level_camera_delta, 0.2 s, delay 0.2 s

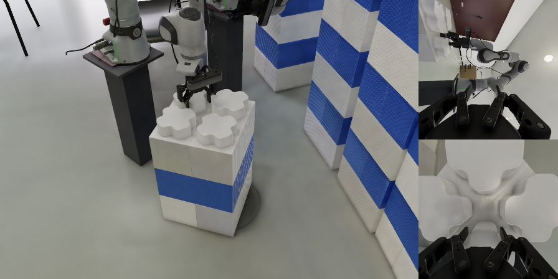R -71 873 1168, 2 100 -1, -90 1 -44, 82. L 56 671 1553, -67 -32 -67, 28 -95 17, 64. Camera 1353, -2 67 75, 100 4 0

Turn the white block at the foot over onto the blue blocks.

R495407502501500501499 L500500500500500500501
